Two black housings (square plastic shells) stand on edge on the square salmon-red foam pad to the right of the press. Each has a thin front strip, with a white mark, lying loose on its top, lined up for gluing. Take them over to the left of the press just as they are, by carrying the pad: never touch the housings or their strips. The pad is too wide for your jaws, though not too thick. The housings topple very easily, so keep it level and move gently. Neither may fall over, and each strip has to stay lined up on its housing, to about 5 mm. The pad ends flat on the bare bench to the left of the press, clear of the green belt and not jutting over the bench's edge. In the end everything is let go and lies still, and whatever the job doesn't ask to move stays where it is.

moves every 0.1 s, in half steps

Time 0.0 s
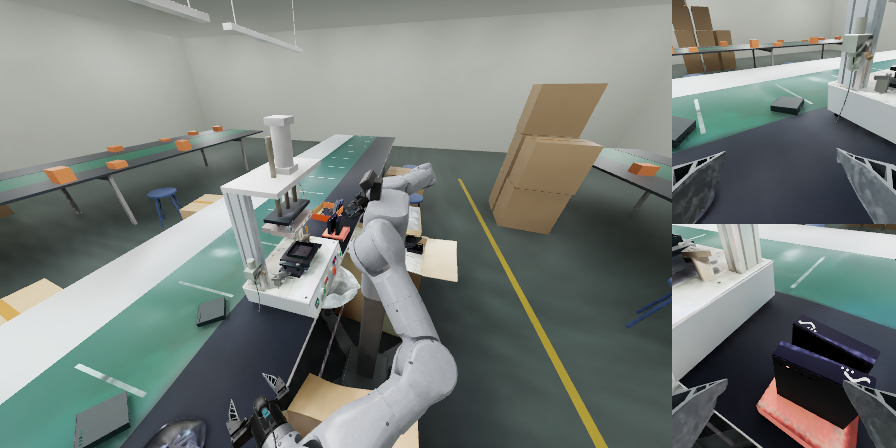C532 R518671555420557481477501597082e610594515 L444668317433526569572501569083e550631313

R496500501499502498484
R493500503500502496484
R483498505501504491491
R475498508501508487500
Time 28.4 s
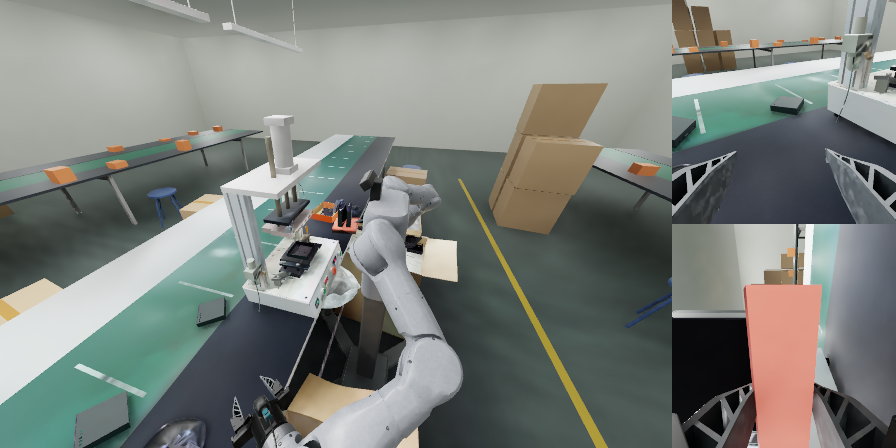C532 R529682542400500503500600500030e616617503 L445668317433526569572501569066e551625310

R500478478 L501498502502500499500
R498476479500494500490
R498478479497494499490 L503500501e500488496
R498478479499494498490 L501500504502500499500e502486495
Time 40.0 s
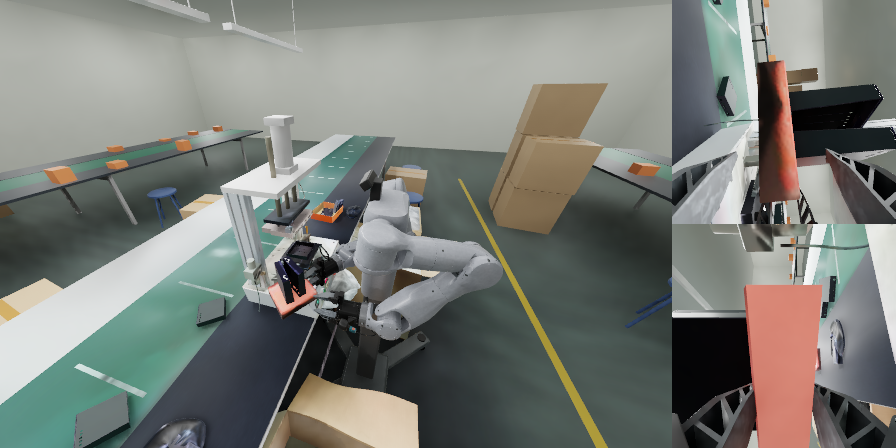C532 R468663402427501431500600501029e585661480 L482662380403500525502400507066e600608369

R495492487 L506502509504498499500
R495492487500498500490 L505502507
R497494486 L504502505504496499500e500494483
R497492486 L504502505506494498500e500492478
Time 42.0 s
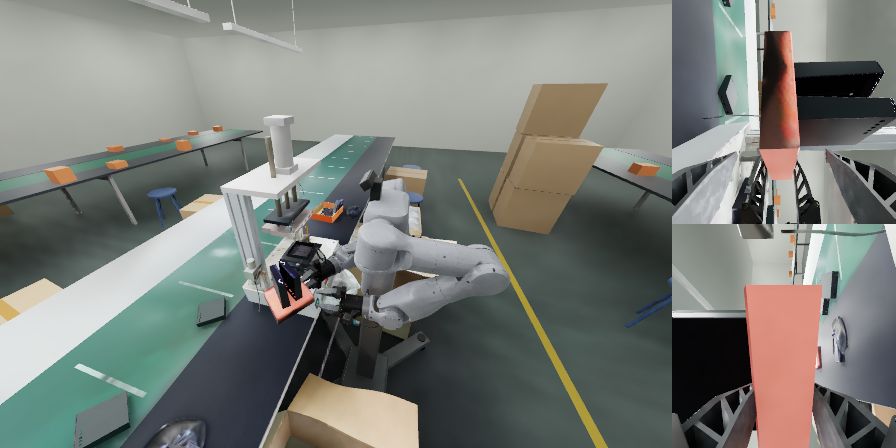C532 R465662397428501430501600501029e581663477 L484662385402500519500400500066e600605361

hold
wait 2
L498500501500500500481
L494500502500500500481
L483500505500498500489
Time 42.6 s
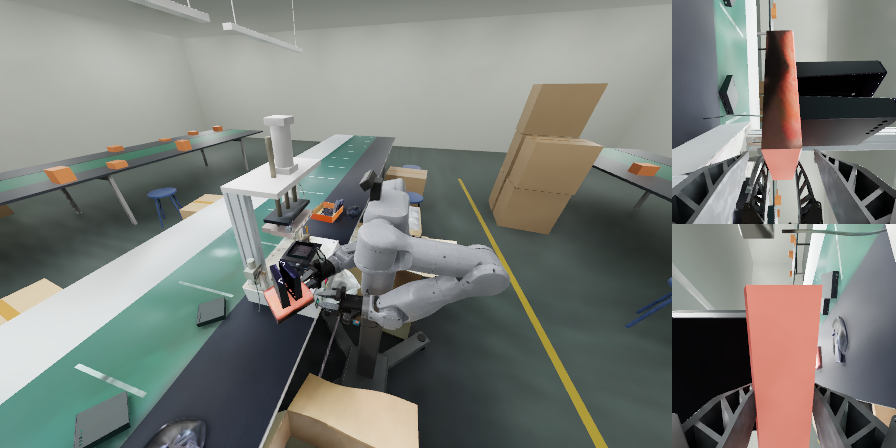C532 R465662397428501430500600500029e581663477 L484662385402501519499400500048e600606361

L473500509
L470496510e492530486
L471496509e491530482
L476496510
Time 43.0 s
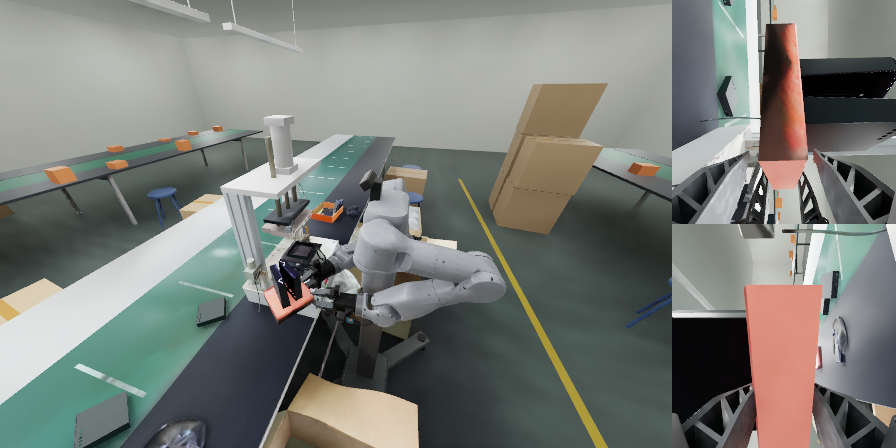C532 R465662397428501430500600500029e581663477 L478662387402501518499400500047e599611360

L481498507
L484498504
L486498503501498502500
L486498503
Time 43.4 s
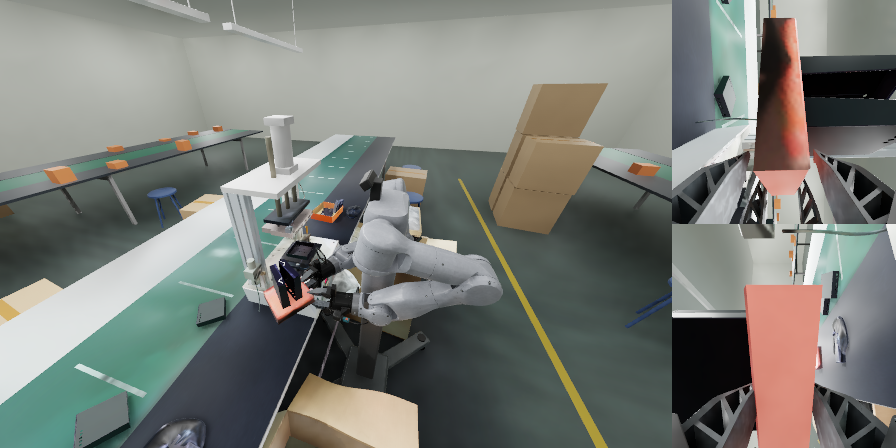C532 R465662397428501430500600500029e581663477 L475662388402500518500400500047e598614360

L489500504e495514493
L491500504e494512490
L491500506
L494500502
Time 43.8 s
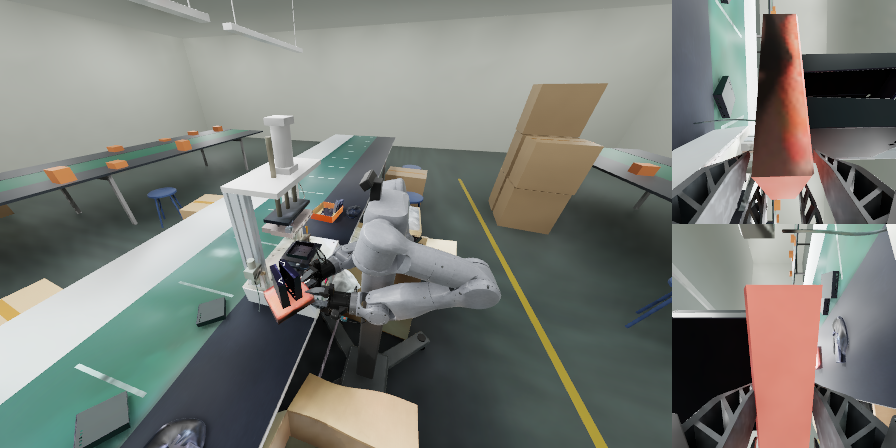C532 R465662397428501430500600500029e581663477 L474662388402500518500400500047e597616359

hold
hold
hold
L498500501500500500494
L498500501500500500494
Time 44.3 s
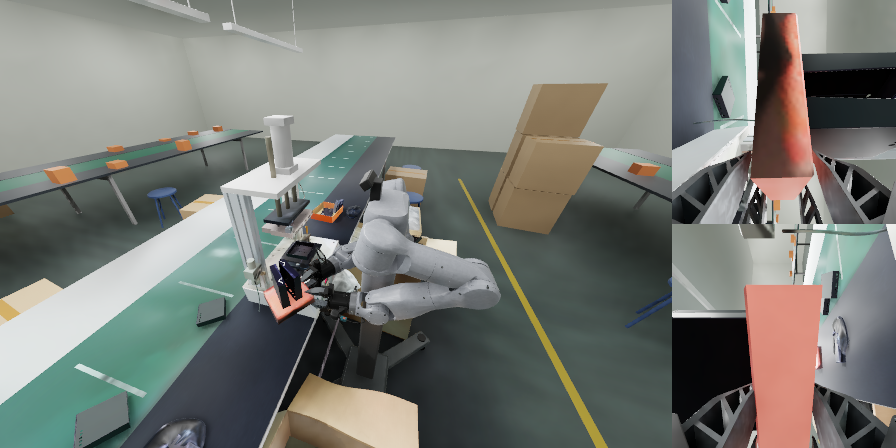C532 R465662397428501430500600500029e581663477 L473662389402500518500400500043e597616359

L500500500500500500489
L500500500500500500489
L500500500500500500489
L500500500500500500489
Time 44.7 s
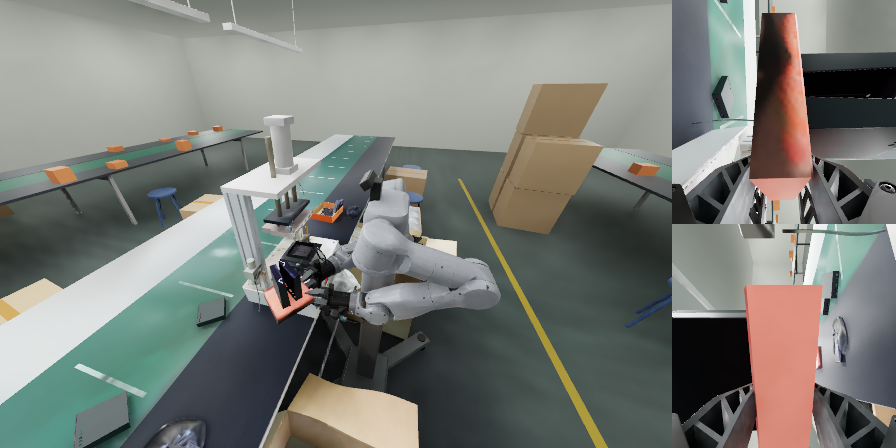C532 R465662397428501430500600500029e581663477 L473662389402500518500400500031e597616359

L500500500500500500489
L500500500500500500489
L500500500500500500489
L500500500500500500494
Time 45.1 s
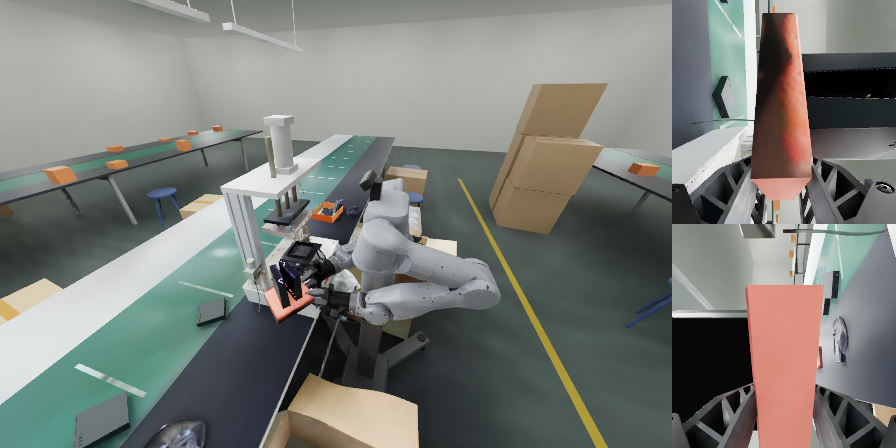C532 R465662397428500430500600500029e581663477 L473662389402500518500400500029e597616359

L500500500500500500494
L500500500500500500494
L500500500500500500504
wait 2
R500500500500500500538 L500500500500500500490
